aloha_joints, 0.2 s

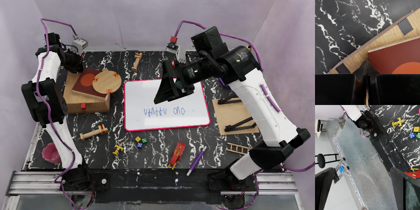R joints 37 89 114 -73 -45 21, 178 -12 389, -2 84 -54, 54 -44 -71, 91. L joints 15 124 109 -45 27 39, 511 379 123, 54 -33 -77, -53 -85 -1, 0. Camera -168 12 930, 51 -1 -86, 0 -100 1
[0.255, 2.157, 1.898, -0.789, 0.467, 0.684, 0.00, 0.639, 1.555, 1.994, -1.266, -0.783, 0.367, 1.00]

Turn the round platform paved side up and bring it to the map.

[0.194, 2.141, 1.876, -0.752, 0.438, 0.607, 0.00, 0.639, 1.555, 1.994, -1.266, -0.783, 0.367, 1.00]
